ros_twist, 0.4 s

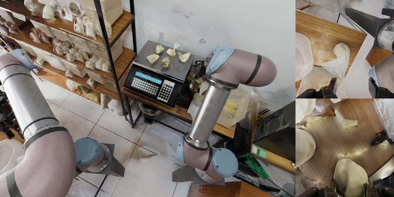R 660 -320 28, 7 13 -99, -64 77 5, 45. L 22 583 373, -50 -21 -84, 4 -97 22, 60. Camera -121 35 1058, 48 2 -88, 8 -100 2

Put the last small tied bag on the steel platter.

right_twist: {linear: {x: 0.000, y: 0.001, z: 0.211}, angular: {x: 0.00, y: 0.00, z: 0.00}}
right_gripper: {position: 0.005}
left_twist: {linear: {x: 0.000, y: 0.000, z: 0.000}, angular: {x: 0.00, y: 0.00, z: 0.00}}
left_gripper: {position: 0.060}
